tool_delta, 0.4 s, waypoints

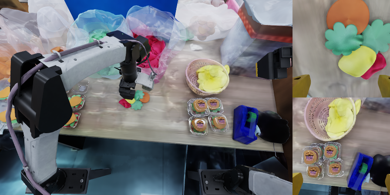R 350 260 217, 0 90 44, 100 -1 2, 94. L -62 500 310, -1 100 1, -16 1 -99, 78. Camera 569, 1 89 46, 100 -1 0

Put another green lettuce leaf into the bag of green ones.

R500500500 L523499504499500511501
